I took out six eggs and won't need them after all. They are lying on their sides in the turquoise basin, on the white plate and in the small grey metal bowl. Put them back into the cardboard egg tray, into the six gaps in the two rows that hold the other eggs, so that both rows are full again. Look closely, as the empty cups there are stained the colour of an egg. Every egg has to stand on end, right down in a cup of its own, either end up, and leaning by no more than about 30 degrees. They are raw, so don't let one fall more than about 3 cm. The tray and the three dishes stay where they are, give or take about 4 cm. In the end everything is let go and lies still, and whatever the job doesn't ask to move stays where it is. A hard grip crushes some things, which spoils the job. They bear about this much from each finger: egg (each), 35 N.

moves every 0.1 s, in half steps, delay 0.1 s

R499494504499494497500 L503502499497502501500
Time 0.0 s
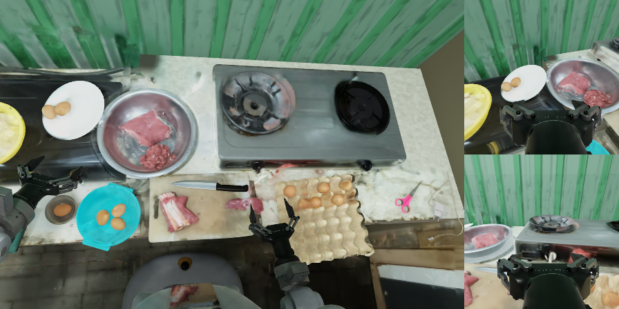C568 R562711293487525596599497514102e584655142 L417713320521556580597499476102e386658171

R498488506500488496500 L504504495
R495470513499476491500e577486522 L508508490494506504500e465452515
R494462517498468489500e599482532 L512512485490508505500e453436523
R492446523499458485500 L515514482486510510500
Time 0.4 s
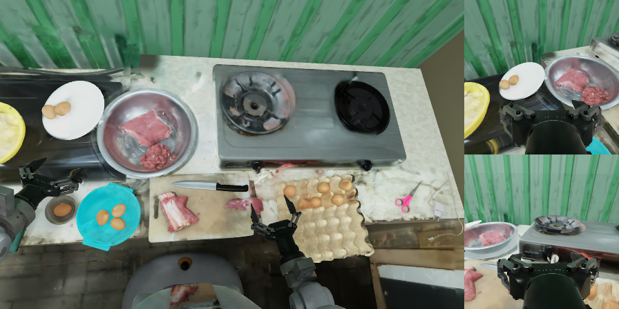C568 R562708295477527593596494526102e593654145 L418715318522559578596499473102e382654173

R491442524498452482500 L519518477484512509500
R491436529499448480500 L524522475481514510500e456438544
R493436531499450480500 L526528471479516511500e451426559
R497438531499450478500 L526536469477518515495
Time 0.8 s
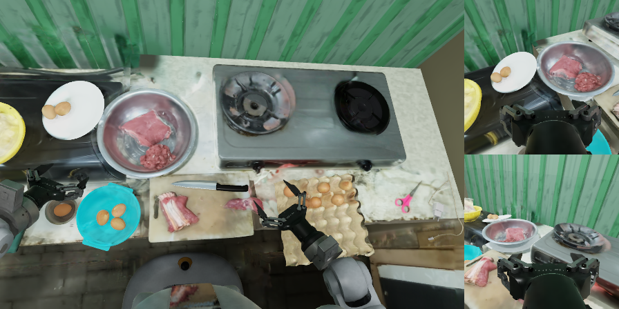C568 R559697299449534579581486557102e616650158 L422719313524570567594502465102e374643180

R497442531499450478500 L525544467477518515495
R496444533499452480500 L530550466476518513489e464436585
R494446534498452482500 L527554467476516513492e466424603
R476460542492456486494 L523564468477518515486
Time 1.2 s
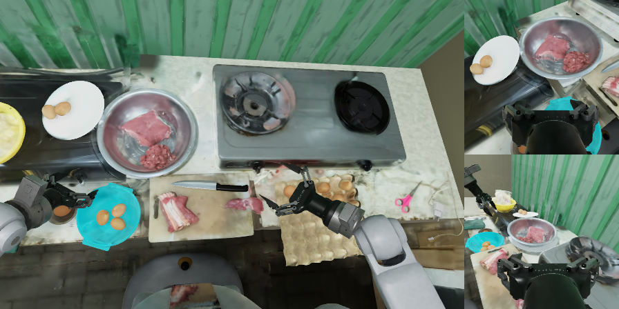C568 R557685305429543556552479583102e635644181 L427727306524582552588504453094e367631197

R459474549486460491494 L524570464476518513489
R427498552479462494486 L522574463475518514486
R408514558473466498489 L521574467475518514487
R399532559467466496486 L520574469478516513486
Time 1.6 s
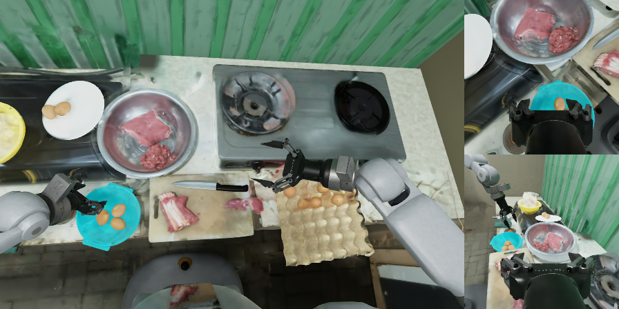C568 R544679315417549528526489596092e646622221 L432740299522591534581502441077e365616224

R394542561467468496488 L517574472480514514488
R387540563468468499486 L515566478483512511487e554478631
R385536564467468503486 L514558486486510508491e555486612
R397530564471474502486 L504548489491508507492
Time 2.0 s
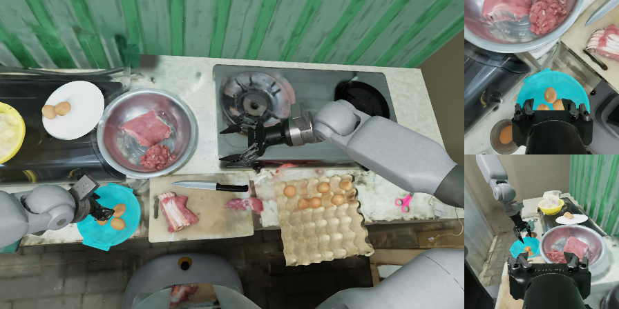C568 R521684326414550495503513599075e628598268 L437753294518596520575500434061e373609252

R409526560476478502488 L503540491493506506495
R438518545485486501490 L503528499
R460514534491492501494 L503518503e525496535
R484508520496496500500 L499510502e519490524
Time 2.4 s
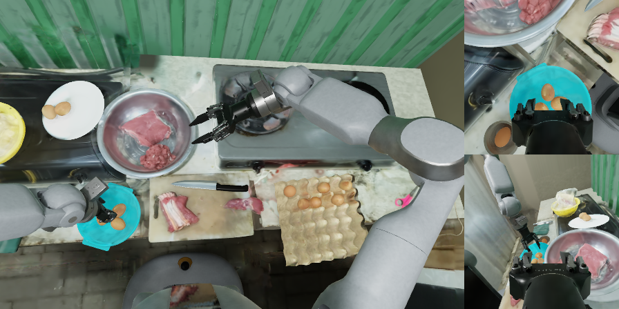C568 R505688336415547475488528595060e607604291 L438761292516598515573499431055e379610263

R495506509 L497502501
hold
hold
hold
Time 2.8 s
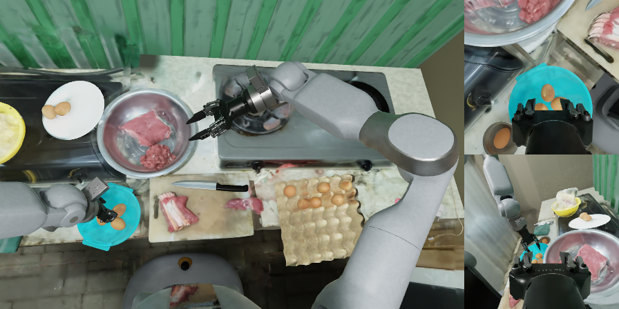C568 R503689337415546474487529595059e604606293 L438761292515598515573499431055e381610266

hold
L502528501501498498500
L506554500503494497500
L505572498503492497500
L508574501504494495500
L504560506
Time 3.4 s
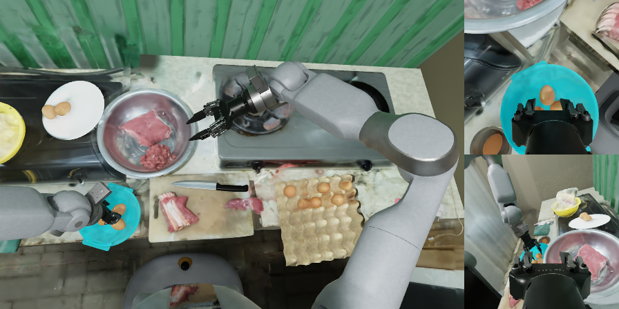C568 R503689337415546474487529595059e604606293 L439772292517597518575499434055e384617270

L502546507e535524538
L505530510e537510539
L500524504
L498518499
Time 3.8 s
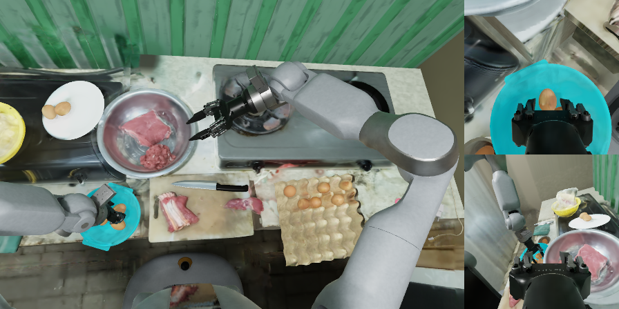C568 R503689337415546474487529595059e604606293 L441780294518596520576499435055e390622276

L500512500
L504506501500500500493e524494522
L504504501500500500493e528490527
L500502500500500500486
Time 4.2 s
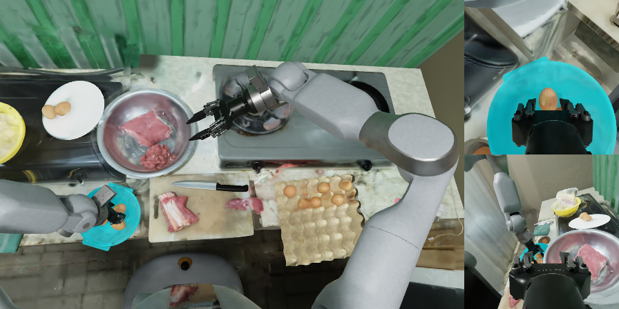C568 R503689337415546474487529595059e604606293 L441782294518597519576499435051e392623278

L496502499498500499486
L501502498498500499486
L498500499500500500486
L498500499500500500493
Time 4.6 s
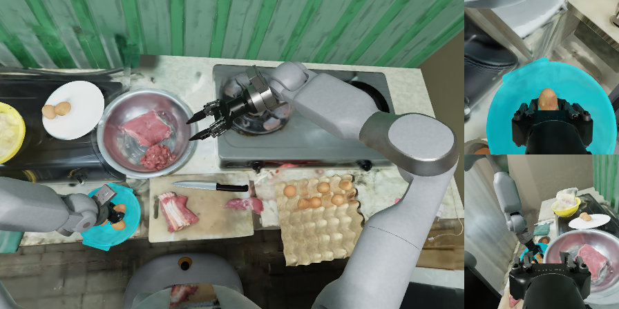C568 R503689337415546474487529595059e604606293 L441783294518597519576499435041e394622280

L500500500500500500493
L501492498500500500493
L499482497
L498458495
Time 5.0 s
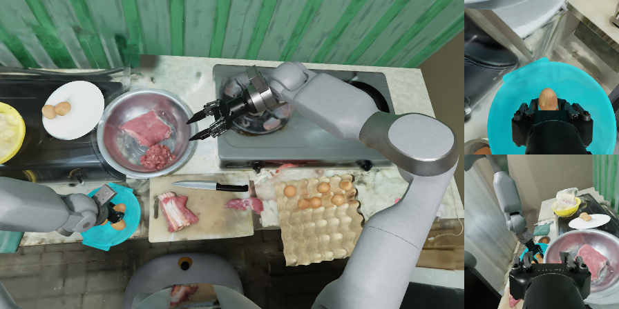C568 R503689337415546474487529595059e604606293 L440782294518597519576499435041e394620280

L496442494e488446487
R500500500 L508422496506502500490e482436479
R500500500 L516410497511504500490
R500500500 L539400499520506497490
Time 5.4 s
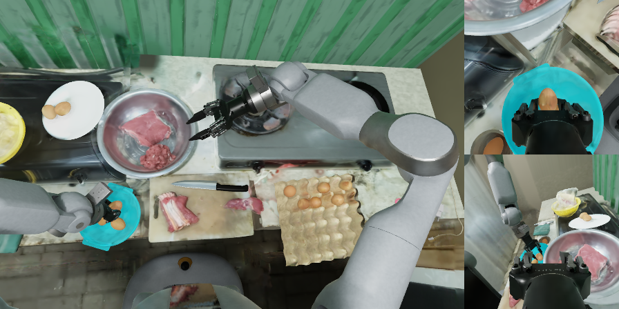C568 R503689337415546474487529595059e604606293 L440769295517596522575502434041e391611276

L552394504529508498490
L571388505537512497490
R499500502 L579384510542514496490
R499500502 L583386507541512498490e491500490
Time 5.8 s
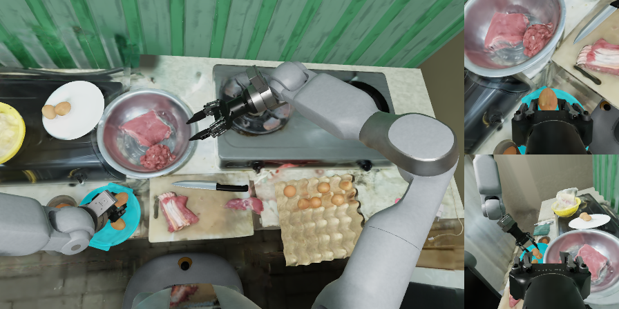C568 R503689337415546474487529595059e604606293 L449747300519588544571519432041e387602271

R498500499 L583384512543512499490e497512501
L586390517542514496490
L582396526544514497490
L578410548544514497490
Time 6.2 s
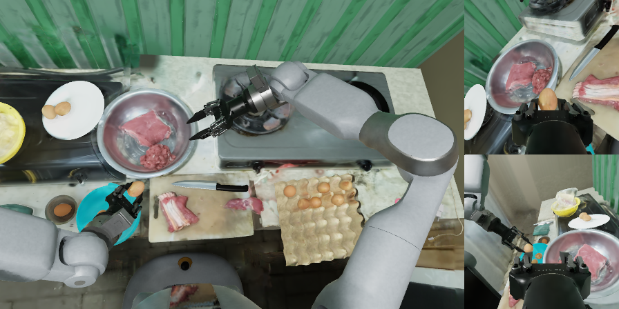C568 R504689338415546474487529595059e604606293 L464724307523569568565541436041e388604272

L575422562541514498490
L569430585543512499490e534532536
L568436598543514499490e529536530
L556448595539510499490
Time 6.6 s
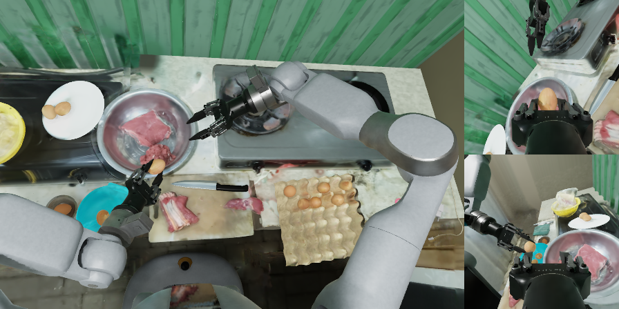C568 R503689338415546474487529595059e604606293 L479707322531545584560559446041e396609281

L549454586534508500490
L535470560523506500490
L521478542517504500490e503520503
L510490519509502499490e492518497
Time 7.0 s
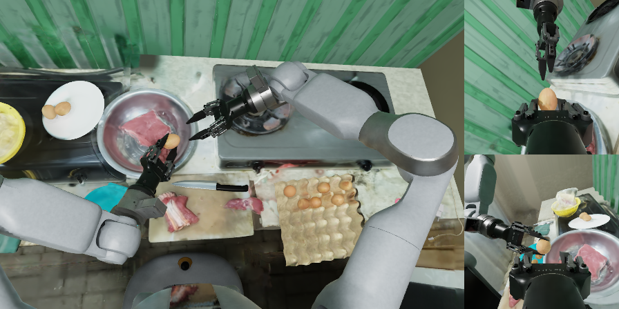C568 R503689338415546474487529595059e604606293 L488698337536527589557569456041e402612286

L500498506
hold
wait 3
R490504498
R479510494
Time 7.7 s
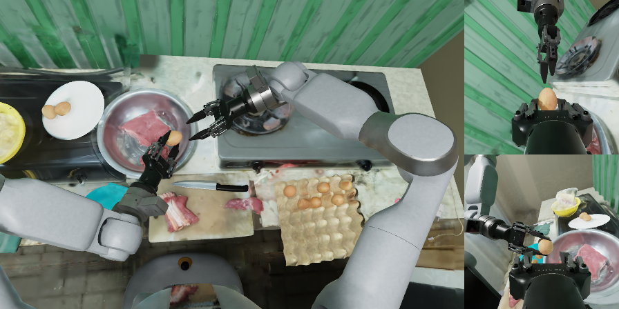C568 R503689338415546474487529595059e604607294 L489697339537525590557570457041e401614286

R470516489
R469518486
R469518486
R470516489
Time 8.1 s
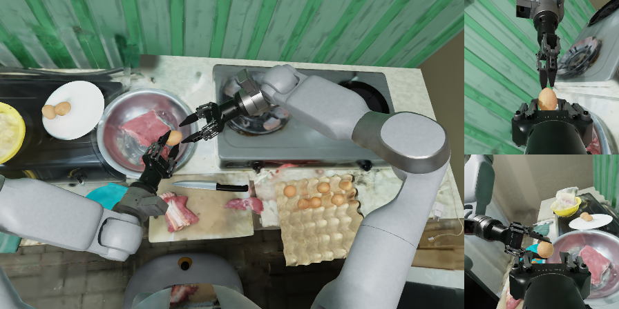C568 R498692336415547474487529595059e601608295 L489697339537524590557570457041e401614285

R476514491
R482510491
R489506494
R493504495
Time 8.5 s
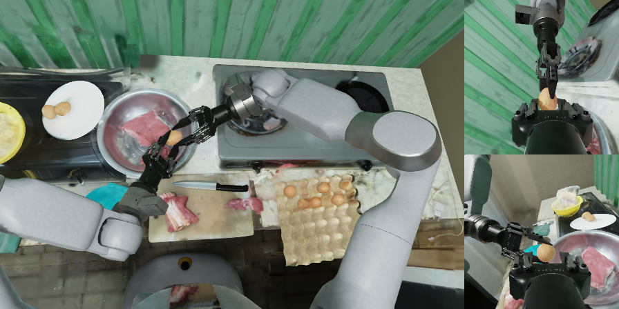C568 R493695334415547474487529595059e599609296 L489697339537524590557570457041e401614285

R494504498500500500493
R496502499500500500493
R498500499500500500486
R500500500500500500486
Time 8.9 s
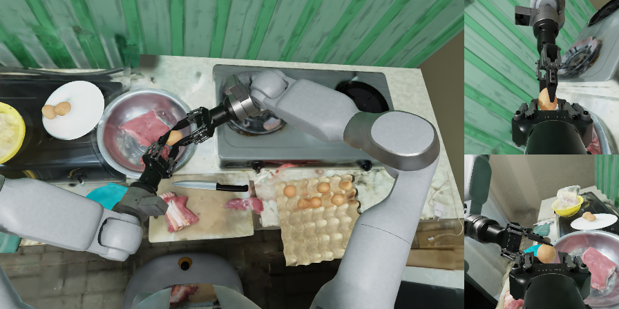C568 R492695334415547474487529595052e599609297 L489697339537524590557570457041e401614285

R500500500498500499486
R500500500500500500486
R498500499499500502486
R500500500500500500493
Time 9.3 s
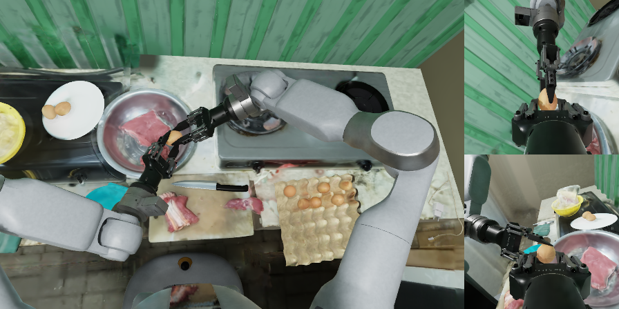C568 R492695334415547474487530595041e599609297 L489697339537524590557570457041e401614285

R500500500500500500493
R500500500500500500493
hold
L502500501500500500514
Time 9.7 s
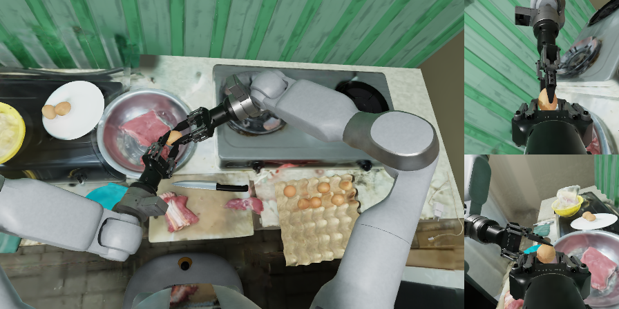C568 R492696334415546474487530595041e599610297 L489697339537524590557570457041e401614285

L502500501500500500514
L499500502500500500511
hold
hold
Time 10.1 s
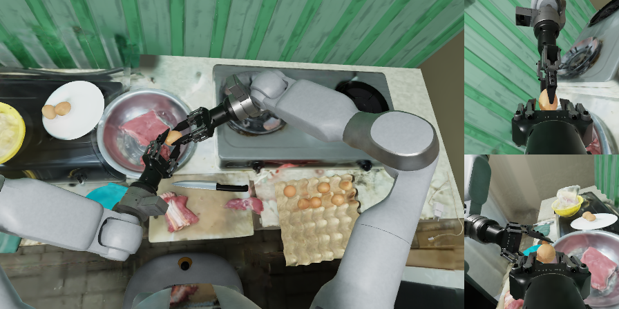C568 R492696334415546474487530595041e599610297 L489697339537524590557570458053e401614285

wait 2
R508496503 L498500493
R515490506 L496498488
R540484508 L490496475497500501500
R558482511501500496490 L483498466497502503500
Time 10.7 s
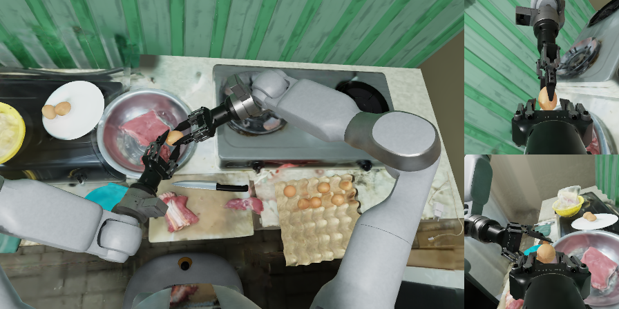C568 R494694334415546473486530594041e600609296 L489697338537525590557570457053e400614285

R586490504504500489490 L476508450490506505500e453496461
R604494496507500486490 L469518440485508505500e437488447
R624504482509498480490 L459532432478512509500
R633512470511498476490 L459546427471518510500
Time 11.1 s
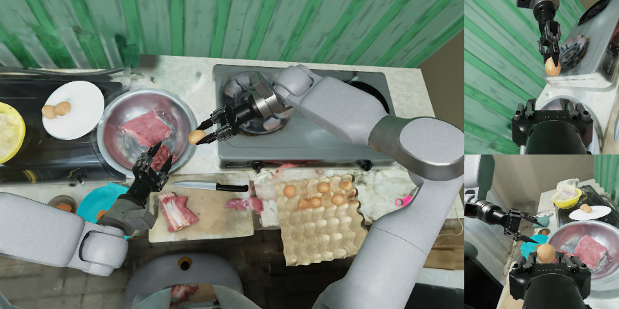C568 R512693334420554475488527596041e609603289 L483700328540533585552568449053e392611277

R635512464509498476490 L452550427467520514500
R637514465509498476490 L450556428467520515500
R637514465511496476490 L448556432467520514500e470434431
R635514464511496476490 L446556438467520514500e483438443
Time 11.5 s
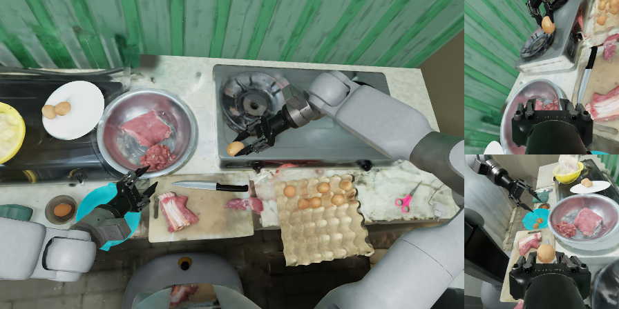C568 R540696327432570477490521597041e621596277 L475712312548556567536558426053e384597264

R634514466511498476490 L443556451467520515500
R634514466509498476490 L443556464467520515500
R632514466509498476490 L442558479468520516500
R632514466511498476490 L440560489468520516500
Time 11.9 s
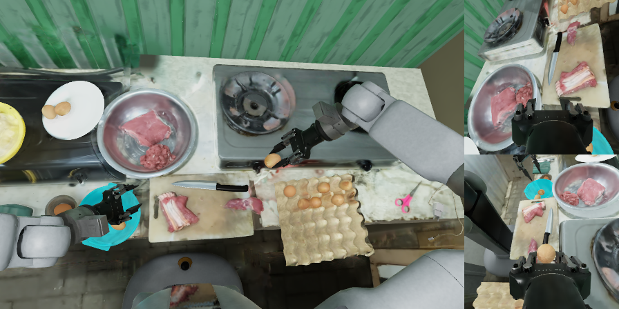C568 R568699321447583481490516598041e631592262 L465725300550575542518539410053e384585259

R633514464510498478490 L441560497468520516500
R632514466510498478490 L440560501468522516500e533500542
R632514466511498476490 L442560502467522515500e535514549
R630514467511498476490 L443560504468520516500
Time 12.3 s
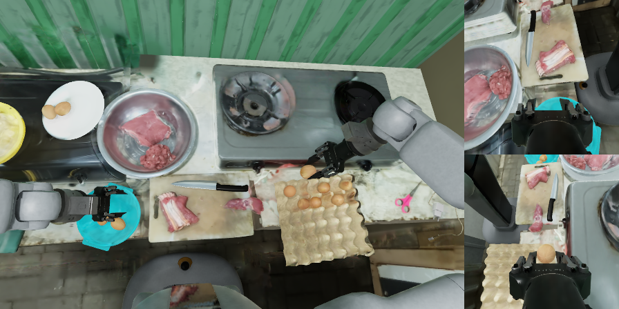C568 R596702314464592487490510599041e639593246 L454738296546588513499515401053e392582266

R628514466510498478490e528520419 L444560507468520516500
R630514467512498479490e523524419 L444560503467522515500
R628522471512498479490 L447562504472520513500
R623530473510498478490 L454564502474518512500
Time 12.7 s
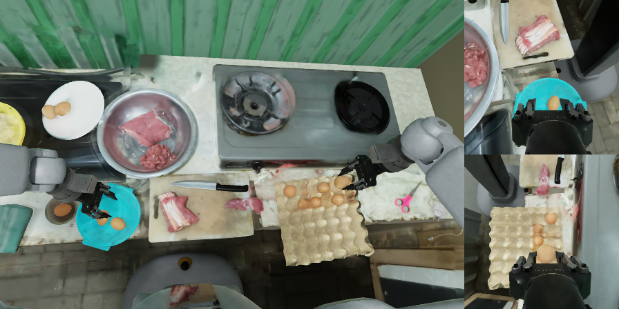C568 R624705307481598494488504599041e644598231 L443750293537592484483489402053e402589279

R607538482509498482490 L467558498479514511500
R593542492508498484490 L478550502486510508500
R568536495505500487490e498494499 L490536498492506504500e509540516
R544528497503500492490e499498504 L497526497
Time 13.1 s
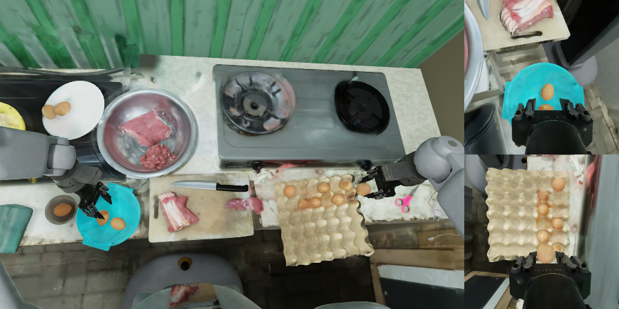C568 R644713304494600500486499599041e646601223 L437761291528590468475475406053e409600288

R524514498 L503512499
R510506497 L501506498
hold
hold
